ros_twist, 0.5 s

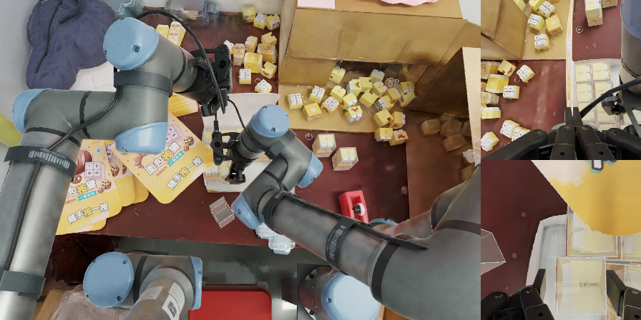R 327 36 85, -6 34 -94, 98 18 0, 58. L 419 50 340, 31 -39 -87, -95 -13 -28, 1. Camera 20 -16 968, 36 2 -93, 8 -100 1

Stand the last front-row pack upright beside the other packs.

right_twist: {linear: {x: -0.001, y: 0.001, z: -0.009}, angular: {x: 0.00, y: 0.00, z: 0.00}}
right_gripper: {position: 0.057}
left_twist: {linear: {x: 0.000, y: 0.000, z: 0.000}, angular: {x: 0.00, y: 0.00, z: 0.00}}
left_gripper: {position: 0.000}
